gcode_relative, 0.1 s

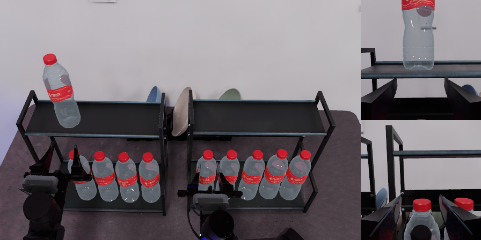R 421 -92 251, 97 0 24, 0 -100 -1, 47. L 431 301 312, 96 -2 27, -2 -100 0, 62. Camera -129 -7 1030, 68 0 -73, 0 -100 1

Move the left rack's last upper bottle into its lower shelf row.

T1 G91 G1 X-2.4 Y1.0 Z0.0 A0.0 B0.0 C-0.1 S47.8
T2 G91 G1 X4.7 Y0.0 Z28.4 A0.3 B0.1 C0.1 S61.7
